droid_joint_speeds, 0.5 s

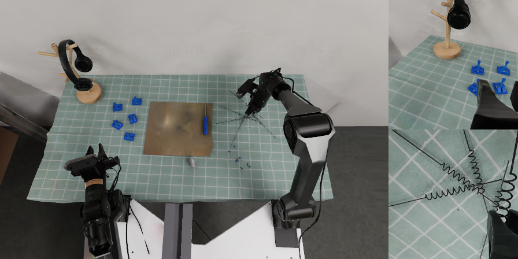R joints 10 119 -83 4 56 -41, 400 -226 84, 0 0 -100, 74 -67 0, 10. L joints 17 1 -1 1 21 0, 169 355 206, 90 31 -31, 32 -95 -2, 26. Camera -39 16 910, 38 1 -92, 3 -100 0

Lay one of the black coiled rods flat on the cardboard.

[0.16, 0.00, -0.01, 0.05, 0.02, 0.30, 0.96, 0.00, 0.00, 0.00, 0.00, 0.00, 0.00, 0.74]
